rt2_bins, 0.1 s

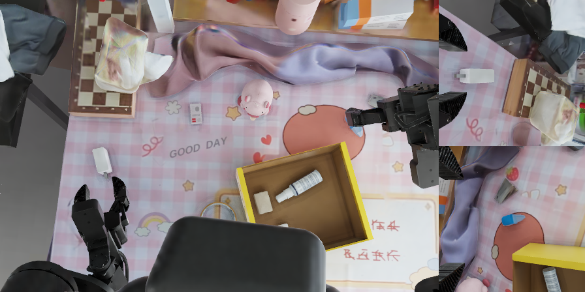R 382 -288 202, 29 9 -95, -30 95 -1, 105. L 209 279 79, 73 24 -65, 31 -95 0, 56. Camera 118 18 1263, 16 1 -99, 4 -100 0

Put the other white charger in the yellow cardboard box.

0 128 128 128 128 128 128 0 133 128 123 126 134 128 119
